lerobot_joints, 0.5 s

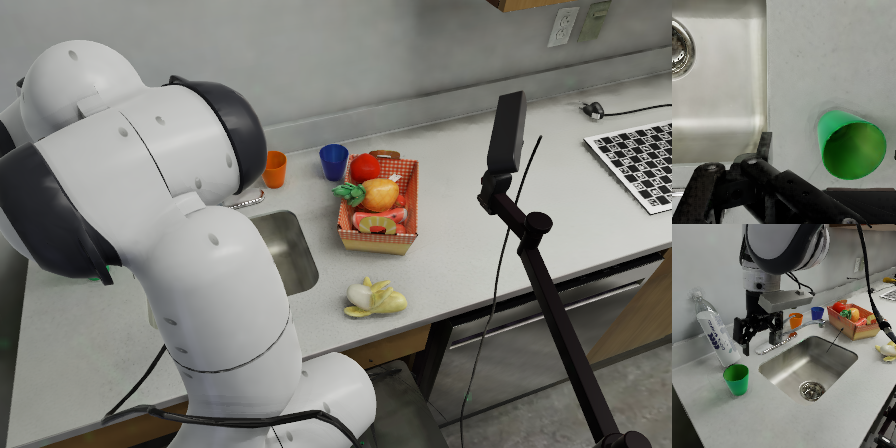R joints 12 12 8 -118 6 133 16, 557 219 168, 2 12 -99, 2 99 12, 88. Camera -202 0 881, 63 -24 -73, -36 -93 0
{"j1.pos": 11.6, "j2.pos": 12.2, "j3.pos": 8.2, "j4.pos": -117.5, "j5.pos": 5.8, "j6.pos": 133.2, "j7.pos": 16.0, "grip.pos": 100}

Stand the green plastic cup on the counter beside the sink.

{"j1.pos": 13.5, "j2.pos": 26.6, "j3.pos": 6.0, "j4.pos": -105.2, "j5.pos": 6.8, "j6.pos": 134.4, "j7.pos": 12.5, "grip.pos": 100}
